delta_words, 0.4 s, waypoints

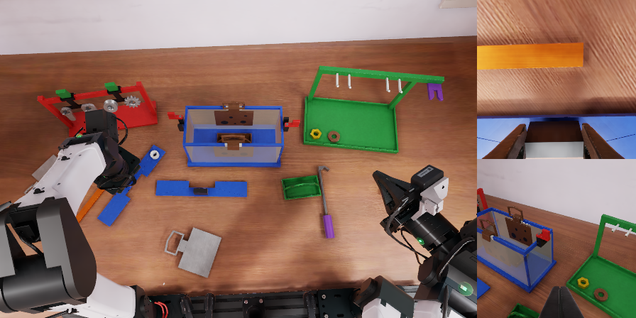R 258 544 170, -52 20 83, 85 -1 53, 0. L -298 764 236, -12 99 7, 53 0 85, 36. Camera 797, 0 94 35, 100 0 0

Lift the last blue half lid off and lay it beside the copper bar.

R right 4 down 3 near 1 tipnear 1 cw 2 L up 2 away 2 tipaway 1 open 15
